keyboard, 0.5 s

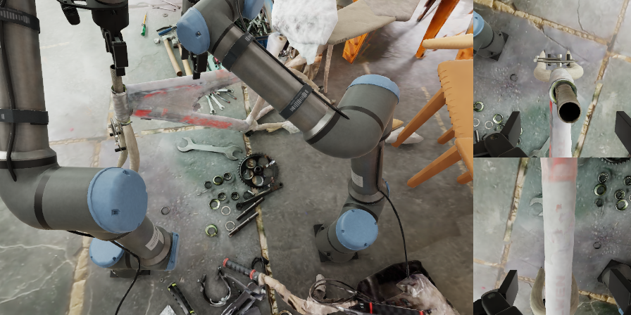R -141 598 626, -23 97 -12, 45 0 -89, 87. L -311 500 542, -26 96 -12, -45 -1 89, 88. Camera 1078, 0 88 47, 100 0 0

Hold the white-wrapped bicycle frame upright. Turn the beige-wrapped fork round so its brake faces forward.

R> d7 r30 w4 L> d5 r20 w3
